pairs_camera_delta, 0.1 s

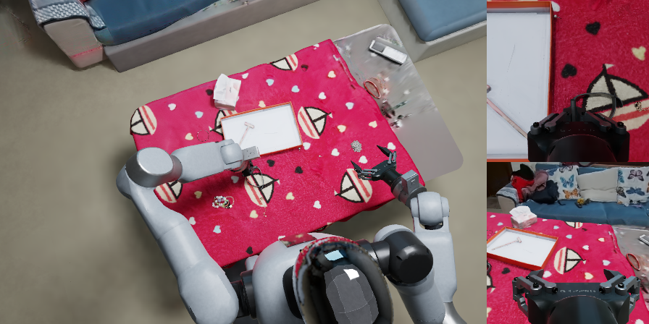R 408 -31 1279, -39 -56 73, 86 -50 8, 102. L 37 23 1488, 31 14 94, 23 95 -22, 9. Camera 1479, 0 -23 -97

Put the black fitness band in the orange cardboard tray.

L: position x=+0 y=-1 z=-8 grip=-9
